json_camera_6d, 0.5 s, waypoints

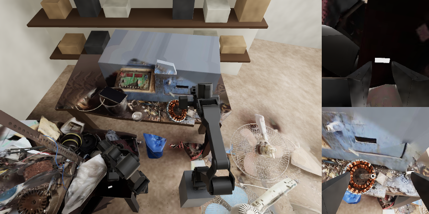R 175 -42 877, -3 -26 96, 100 -6 2, 86. L -279 354 1018, -22 57 79, 11 82 -56, 28. Camera 981, -3 -57 -82
{"right": {"position": [0.175, -0.042, 0.877], "rotation": [-0.051, -0.963, -0.266, 0.998, -0.057, 0.015], "gripper": 0.086}, "left": {"position": [-0.279, 0.354, 1.018], "rotation": [0.969, 0.038, 0.244, 0.110, 0.820, -0.562], "gripper": 0.028}}

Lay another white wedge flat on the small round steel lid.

{"right": {"position": [0.175, -0.042, 0.877], "rotation": [-0.052, -0.962, -0.266, 0.998, -0.058, 0.015], "gripper": 0.086}, "left": {"position": [-0.280, 0.359, 1.024], "rotation": [0.969, 0.034, 0.247, 0.115, 0.818, -0.564], "gripper": 0.028}}
